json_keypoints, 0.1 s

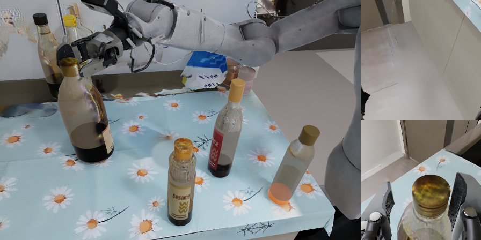R 728 -112 256, 70 70 -11, 71 -71 0, 61. L 356 451 180, 90 -36 -25, -37 -93 2, 121. Camera 633 402 546, -19 -74 -65, -98 20 6
{"right": {"points": [643.4, -196.8, 269.2, 699.0, -83.8, 255.9, 756.3, -141.1, 255.7]}, "left": {"points": [248.0, 494.4, 210.1, 330.0, 385.9, 180.9, 381.5, 516.7, 178.2]}}

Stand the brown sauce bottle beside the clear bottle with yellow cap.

{"right": {"points": [643.2, -198.6, 266.9, 698.6, -85.4, 253.0, 756.4, -143.3, 252.5]}}
